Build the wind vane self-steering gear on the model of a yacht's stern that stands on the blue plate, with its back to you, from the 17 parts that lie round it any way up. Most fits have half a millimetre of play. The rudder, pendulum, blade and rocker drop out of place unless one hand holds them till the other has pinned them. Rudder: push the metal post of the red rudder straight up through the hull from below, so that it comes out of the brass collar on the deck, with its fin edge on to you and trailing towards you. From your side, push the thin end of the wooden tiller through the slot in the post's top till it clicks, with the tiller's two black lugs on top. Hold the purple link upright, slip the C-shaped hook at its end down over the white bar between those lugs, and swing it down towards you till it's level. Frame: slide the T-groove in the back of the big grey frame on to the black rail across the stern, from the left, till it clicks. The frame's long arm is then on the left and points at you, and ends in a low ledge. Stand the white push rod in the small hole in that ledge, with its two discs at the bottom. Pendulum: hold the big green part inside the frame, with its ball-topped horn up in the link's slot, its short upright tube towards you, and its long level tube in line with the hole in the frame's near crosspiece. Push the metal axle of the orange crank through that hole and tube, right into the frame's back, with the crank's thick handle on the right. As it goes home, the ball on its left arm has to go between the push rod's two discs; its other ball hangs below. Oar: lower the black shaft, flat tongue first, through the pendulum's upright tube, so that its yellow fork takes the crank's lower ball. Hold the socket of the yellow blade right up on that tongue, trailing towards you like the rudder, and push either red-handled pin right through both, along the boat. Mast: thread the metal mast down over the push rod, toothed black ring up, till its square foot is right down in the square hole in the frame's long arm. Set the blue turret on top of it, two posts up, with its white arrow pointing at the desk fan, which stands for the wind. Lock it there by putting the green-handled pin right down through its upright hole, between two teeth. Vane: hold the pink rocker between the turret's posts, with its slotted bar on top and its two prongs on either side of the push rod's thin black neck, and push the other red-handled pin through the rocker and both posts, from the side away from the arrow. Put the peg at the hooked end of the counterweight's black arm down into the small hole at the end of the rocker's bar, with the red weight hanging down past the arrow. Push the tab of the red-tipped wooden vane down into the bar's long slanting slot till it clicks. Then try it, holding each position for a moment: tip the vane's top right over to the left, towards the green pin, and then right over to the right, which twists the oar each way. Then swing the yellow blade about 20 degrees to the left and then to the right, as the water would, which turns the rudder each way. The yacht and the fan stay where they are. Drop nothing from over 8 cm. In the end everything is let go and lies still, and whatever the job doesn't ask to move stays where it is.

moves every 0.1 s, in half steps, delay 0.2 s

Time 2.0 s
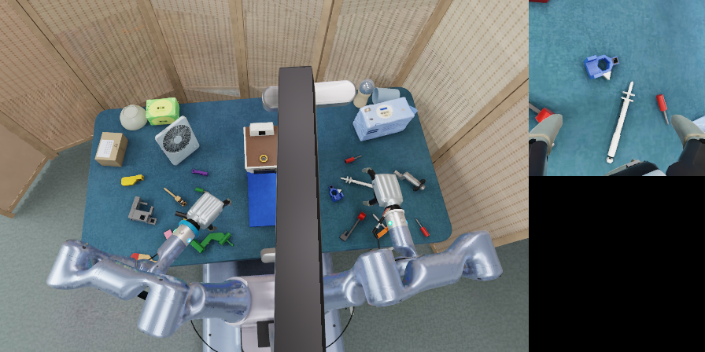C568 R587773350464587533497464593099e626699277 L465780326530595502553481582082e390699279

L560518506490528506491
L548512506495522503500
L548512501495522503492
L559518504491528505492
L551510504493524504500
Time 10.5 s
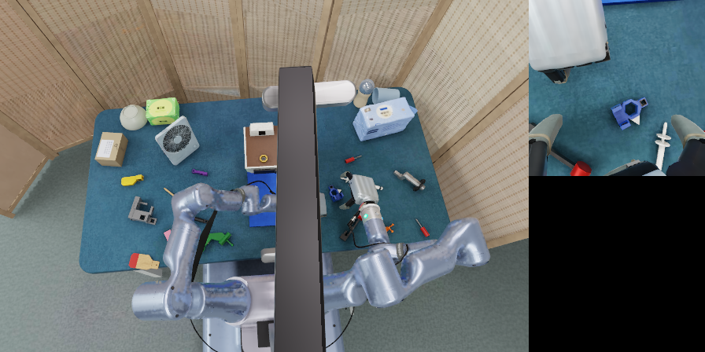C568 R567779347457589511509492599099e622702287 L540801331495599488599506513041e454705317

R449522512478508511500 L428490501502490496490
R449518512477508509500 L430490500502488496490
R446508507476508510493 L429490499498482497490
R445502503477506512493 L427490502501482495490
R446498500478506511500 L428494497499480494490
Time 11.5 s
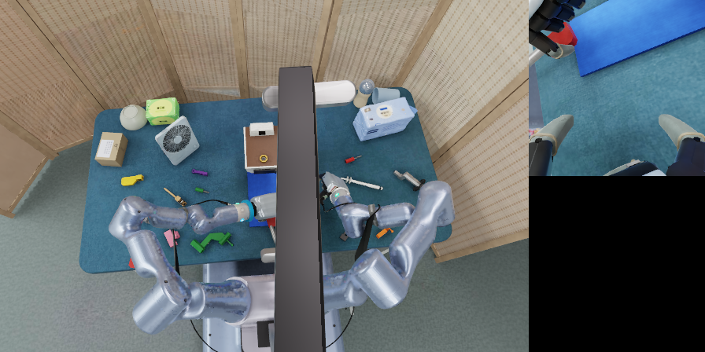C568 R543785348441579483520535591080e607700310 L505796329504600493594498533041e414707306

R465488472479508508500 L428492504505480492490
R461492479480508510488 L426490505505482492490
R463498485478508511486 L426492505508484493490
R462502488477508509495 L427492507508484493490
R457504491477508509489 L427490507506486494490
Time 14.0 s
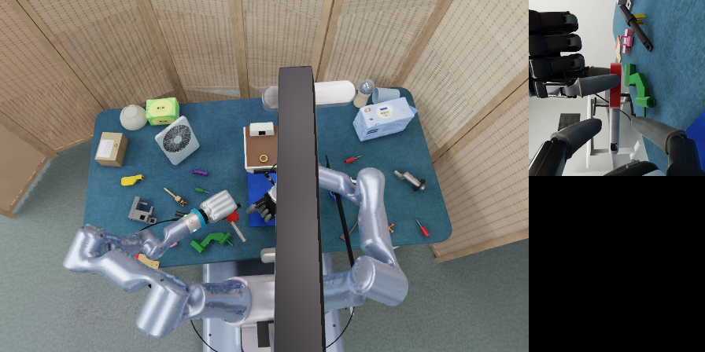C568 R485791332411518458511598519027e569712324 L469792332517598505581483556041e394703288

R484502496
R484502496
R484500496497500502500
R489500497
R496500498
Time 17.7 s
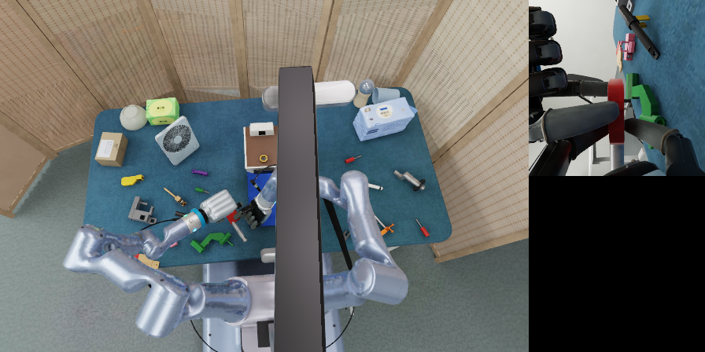C568 R473794327410517461512598517011e560715323 L469792332517598505581483557060e394703288

R497498499 L495478499
L492460498
L489450497
L493468500
L497490502
hold
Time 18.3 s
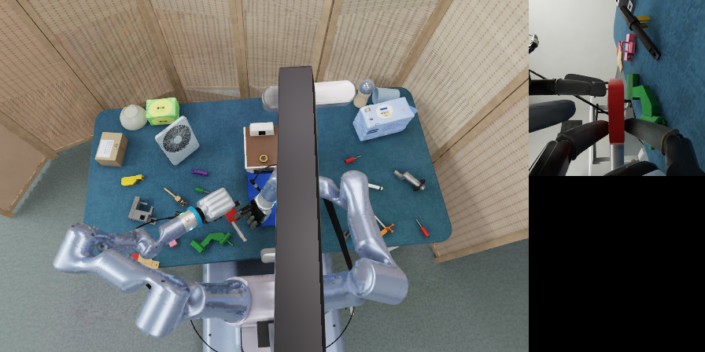C568 R473794327410517461511598517011e560715323 L468784331517598505581483556060e393696287

hold
hold
hold
L472492508499496503488
L445484517498494504488
L443484518499494505500
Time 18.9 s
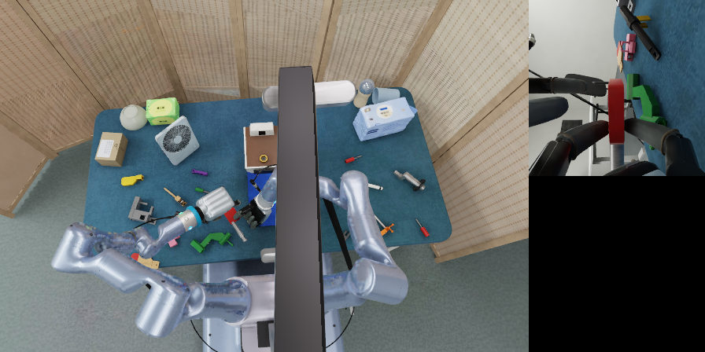C568 R473794327410517461511598517011e560715323 L467783332517598505581483557060e392694287

R501492497499510503495 L444500520500494507500
R500486496500522507495 L440514520499490505500
R505486497500522507495 L436520522500490507500
R508488502500520507495 L440522520497490507489
R510488505499524510495 L437524524498488508489
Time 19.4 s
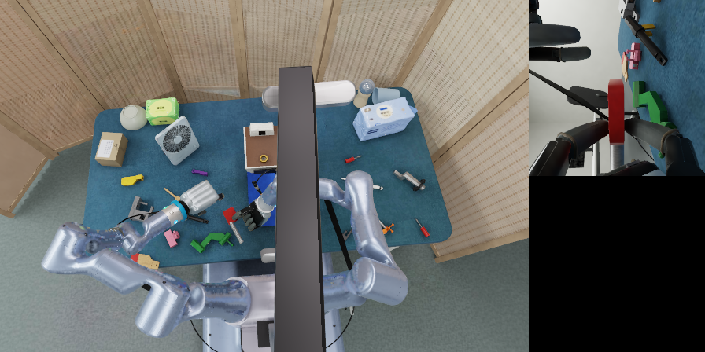C568 R472792326406514469510598515011e563716323 L454782336513599504577487562055e392688285

R510490505499522510495 L441522522498488508500
R509490504499522510495 L441524519495488508491
R508490505497524511495 L438528521495488508490
R510492501496522509495 L441526522497488507500
R509492504496522509495 L444526520497488507500
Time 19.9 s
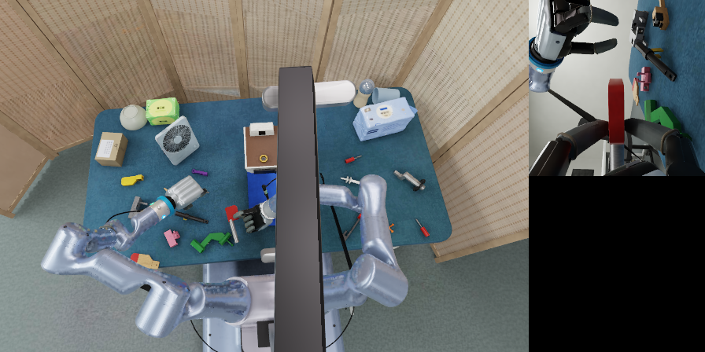C568 R472788327401505489504599511011e573719321 L439787342507600502571494570038e391688285

R508490502496522512495 L442528521496488505500
R508492502495522510495 L443530518496490505500
R507492500493522511495 L449538517499494505500
R505492501494522513495 L455546518498496504500
R505494501495520510495 L462544511
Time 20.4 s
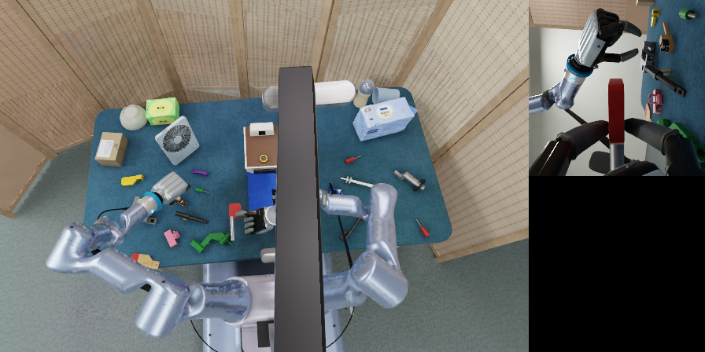C568 R474785328401495513496600506011e581724315 L421795349501600500562500578033e392692286

R505492501492524514495 L484524505
R507490503490530518495 L502508499
R508490502488530519495 L503502498
R507490500486530520495
R508492502485530521495 L502502496
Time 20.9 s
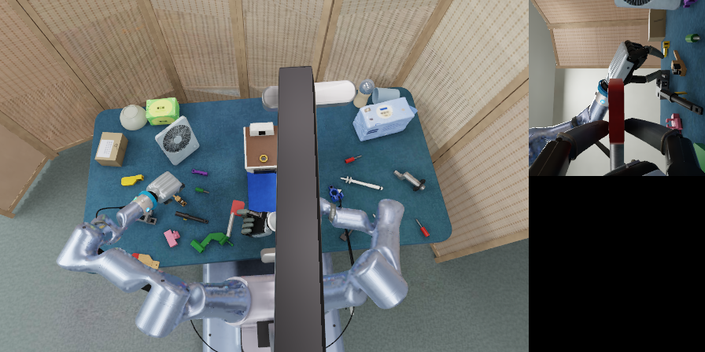C568 R475783330407485534485599502011e586732307 L415801351499600499561502579033e394699288

R507492503486530523495e516526453
R508492505484530524495e515520456
R507492503486526523495
R508494505484526524495
R508492505482526525495
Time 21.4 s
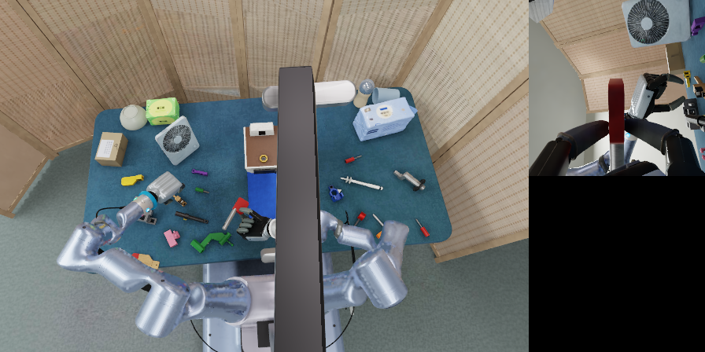C568 R478780332426475562464593495011e590741293 L415801351499600499561502579033e394699288

R510496505481526526495e506514456
R511498507480526524495e506510464
R510498505482522525495
R511498507482522525495
R511502507479522527495
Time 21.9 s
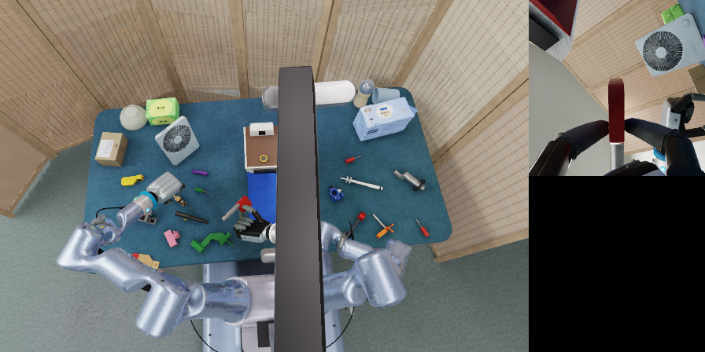C568 R480778334449472581442581491011e591746280 L415801351499600499561502579033e394699288

R511502507477522528495
R511502507477520528495
R511502507479520527495
R512504509477518528495
R512506509477516531495e508494509
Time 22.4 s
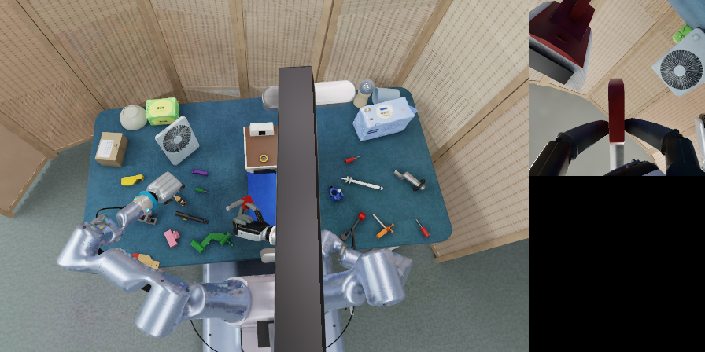C568 R483777337472479594423563491011e591747273 L415801351499600498561502579033e394699288

R515506510478514530495
R518508510479514527495
R517508513480512529495
R516510511478512530495
R520512514480510529495e503490528
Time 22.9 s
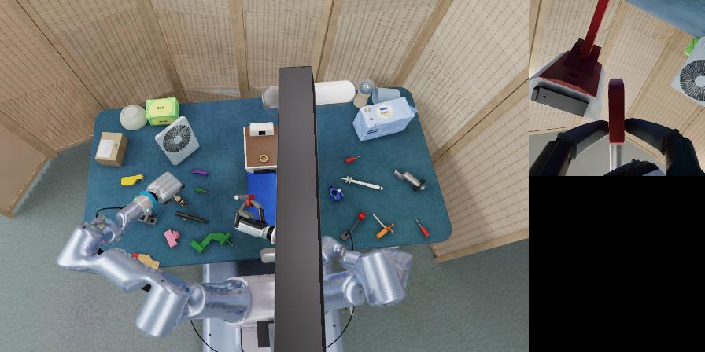C568 R486778340489494599408538492011e593746276 L415801351499600498561502579033e394699288

R521514515480508529495
R524516520483506529495
R527522521481506530495
R530530526489504521495
R527532528495502510495
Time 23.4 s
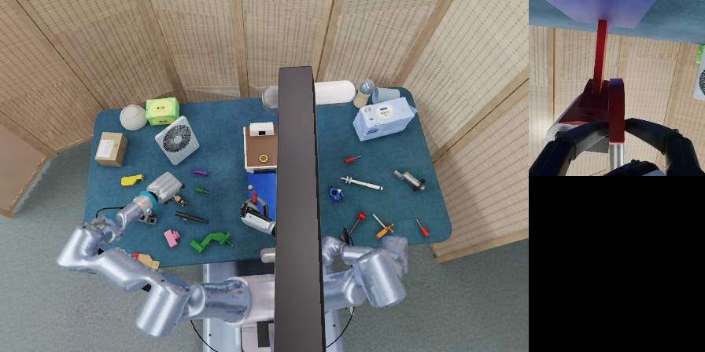C568 R491781343497512599401511495011e593744284 L415801351499600498561502579033e394699288

R521528523497500507495
R514520515499500505495
R509520511
R505518509
R506516506
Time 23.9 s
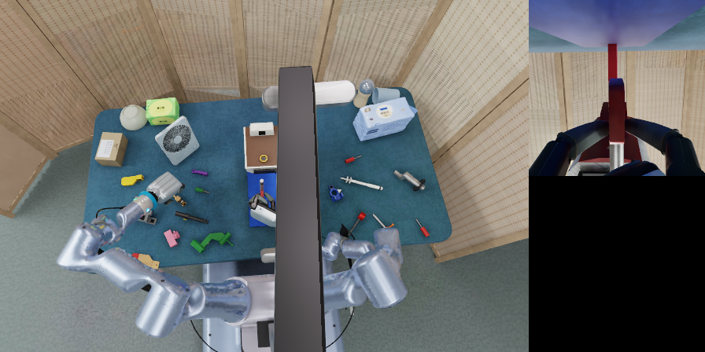C568 R498789351498520598400498498011e589743290 L415801351499600498561502579033e394699288

R505512504
R503512505
R503512505
R502514503
R503512501e489498513
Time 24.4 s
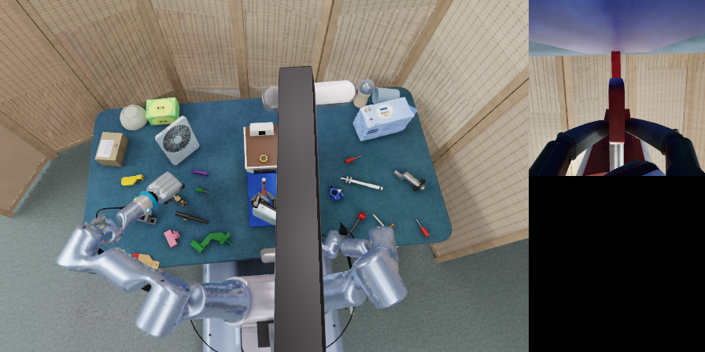C568 R499792353498519598400498498011e586744291 L415801351499600498561502579033e394699288

R500506500e494496513
hold
hold
hold
hold
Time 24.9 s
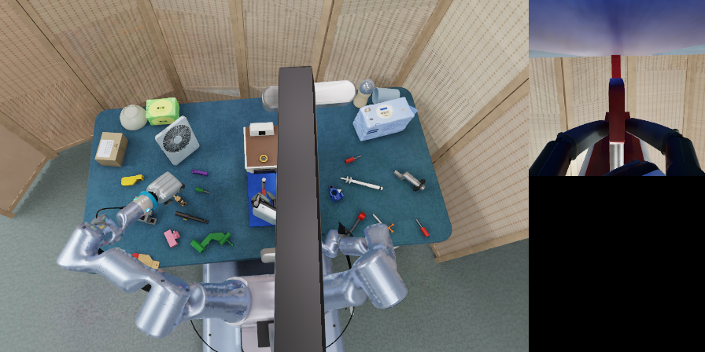C568 R499794353497519598400498498011e584744292 L415801351499600498561502579033e394699288

R505492492
R506484487
R507482484501502497495
R508482486
R506490494
R505496501
hold
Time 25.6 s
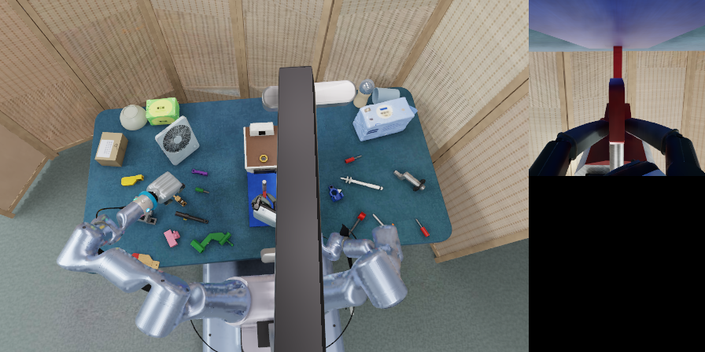C568 R500790350498518598400500498011e589742291 L415801351499600498561502579033e394699288

hold
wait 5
R500510512
R497520523503500501495
R493522527
R490518525
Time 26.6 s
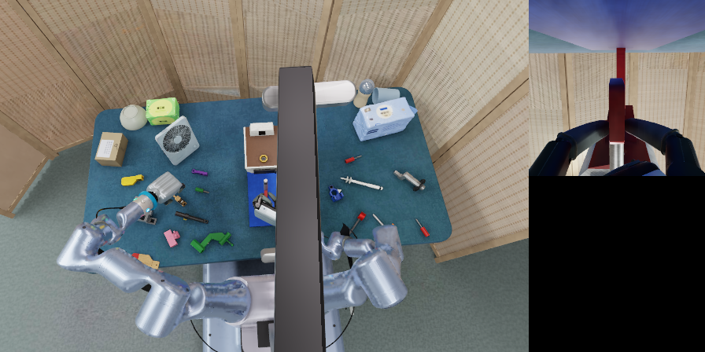C568 R501791352499519598400500499011e588742292 L415801351499600498561502579033e394699288

R492512526
R493508527
R492502529
R493500527
R494498518
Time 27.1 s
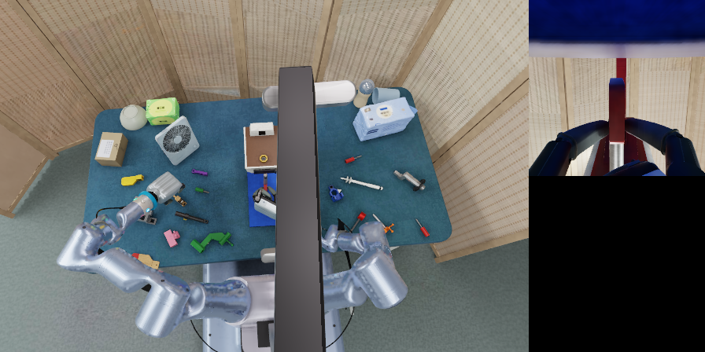C568 R501796360499518598400500499011e580744294 L415801351499600498561502579033e394699288

R495498515
R494498513
R497498514
R496498509
R496498509
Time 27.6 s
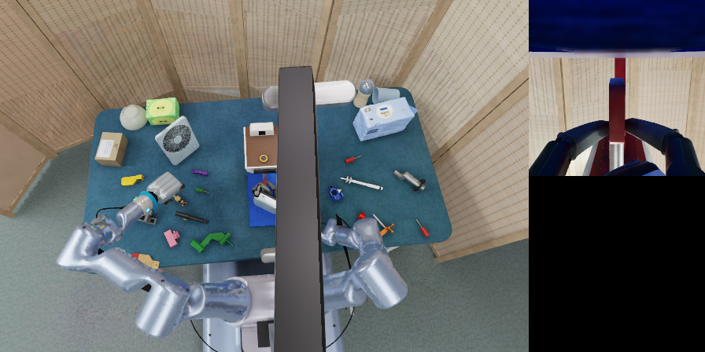C568 R500796364498518598400500498011e577744296 L415801351499600498561502579033e394699288

R496500512
R496500512
R495498508
R496498500
hold
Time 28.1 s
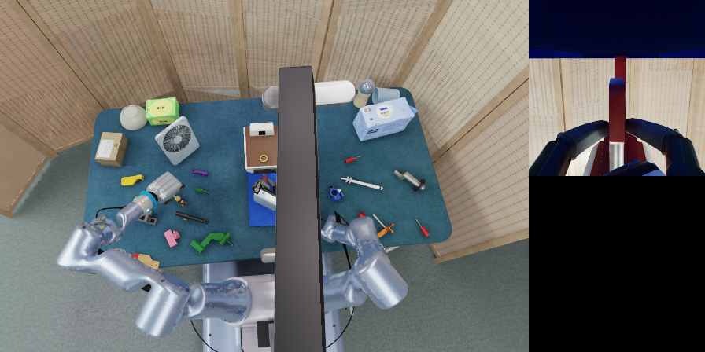C568 R500796367498517598400500498011e574744298 L415801351499600498561502579033e394699288

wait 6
R499496503
R499492503502500499495
R499490503
R502490503
R505492504
